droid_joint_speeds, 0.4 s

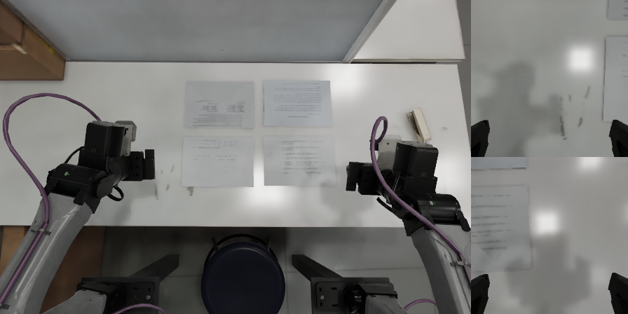R joints -3 77 55 -43 0 -1, 313 -326 153, 41 -3 -91, -4 -100 2, 89. L joints -12 88 66 -48 -4 -11, 339 252 151, 35 1 -94, 0 -100 -1, 89. Camera 203 -3 871, 19 0 -98, 0 -100 0

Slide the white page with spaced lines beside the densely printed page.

[-0.04, -0.09, 0.01, -0.09, -0.01, -0.04, 0.00, 0.00, 0.00, 0.00, 0.00, 0.00, 0.00, 0.01]
